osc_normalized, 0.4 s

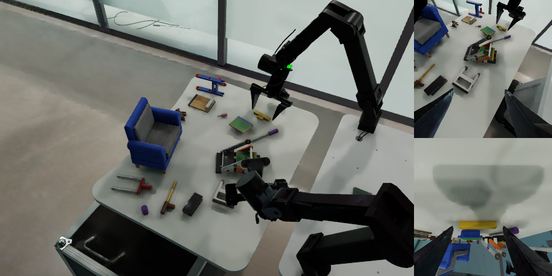R 360 -244 21, 9 50 -86, -98 20 1, 92. L 237 166 131, 43 -63 -65, -83 -56 0, 93. Camera 58 757 1024, 32 -58 -75, -88 -48 0

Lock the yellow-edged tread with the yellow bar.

[0.000, 0.005, -0.005, 0.001, 0.004, -0.005, -0.96, 0.000, 0.000, 0.000, 0.000, 0.000, 0.000, -1.00]
